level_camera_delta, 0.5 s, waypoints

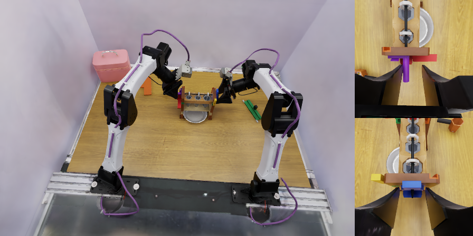R 210 710 586, -88 47 3, 3 0 100, 51. L 9 683 584, 67 73 -9, -3 -9 -100, 37. Camera 843, 1 84 54, 100 -2 0

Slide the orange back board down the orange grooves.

R505505500500501496501 L498501509506500502499
